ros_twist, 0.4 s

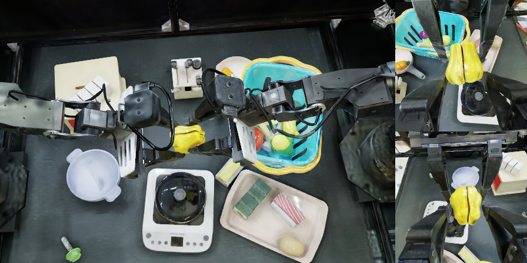R -2 -22 264, -1 86 -51, 100 0 -1, 44. L -1 7 246, 1 -82 -58, -100 0 0, 47. Camera -264 -16 890, 40 -2 -92, -8 -100 -1

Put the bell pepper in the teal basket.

right_twist: {linear: {x: 0.000, y: 0.000, z: -0.001}, angular: {x: 0.00, y: 0.00, z: 0.00}}
right_gripper: {position: 0.017}
left_twist: {linear: {x: 0.000, y: 0.000, z: 0.000}, angular: {x: 0.00, y: 0.00, z: 0.00}}
left_gripper: {position: 0.025}
